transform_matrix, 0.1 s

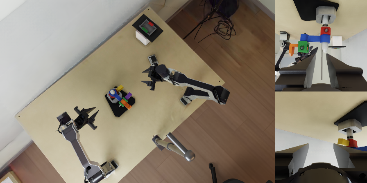R 283 -187 152, 64 50 -58, -64 77 -4, 52. L 305 158 210, 6 -86 -51, 100 8 -1, 23. Camera 44 72 1495, 14 -13 -98, -66 -75 0
right matrix: -0.425 -0.641 0.639 0.283 -0.401 0.766 0.502 -0.187 -0.812 -0.043 -0.582 0.152; gripper: 0.052
left matrix: -0.048 0.997 0.060 0.305 0.505 0.076 -0.860 0.158 -0.862 -0.011 -0.507 0.210; gripper: 0.023

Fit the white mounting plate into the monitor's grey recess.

right matrix: -0.473 -0.497 0.727 0.285 -0.317 0.866 0.386 -0.214 -0.822 -0.048 -0.567 0.132; gripper: 0.054
left matrix: -0.053 0.996 0.065 0.306 0.506 0.083 -0.859 0.160 -0.861 -0.012 -0.509 0.211; gripper: 0.024
